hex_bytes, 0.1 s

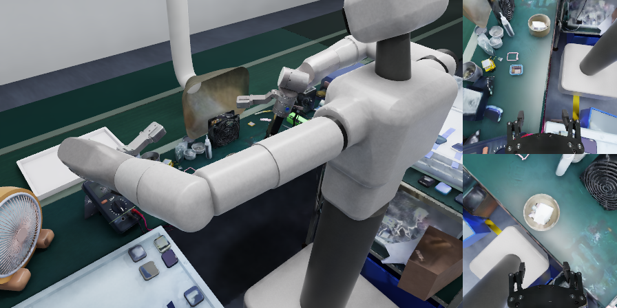R 125 731 956, -26 97 2, 9 1 100, 69. L -206 695 706, 40 79 47, 75 1 -66, 70. Camera 847, 0 63 78, 100 0 0

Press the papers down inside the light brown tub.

done
